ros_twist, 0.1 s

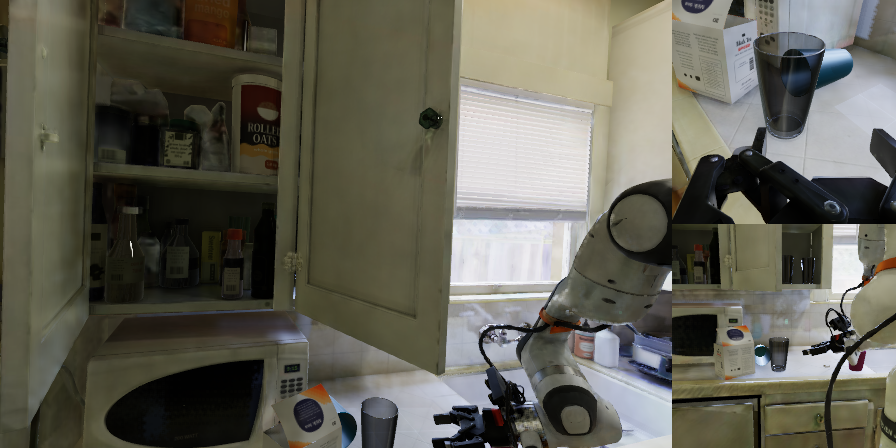R 566 -82 280, 75 59 -31, 62 -78 0, 88. Camera 90 512 746, 84 -55 -1, -55 -84 4

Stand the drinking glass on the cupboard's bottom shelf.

twist: {linear: {x: 0.016, y: 0.040, z: -0.001}, angular: {x: 0.02, y: -0.04, z: 0.12}}
gripper: {position: 0.088}
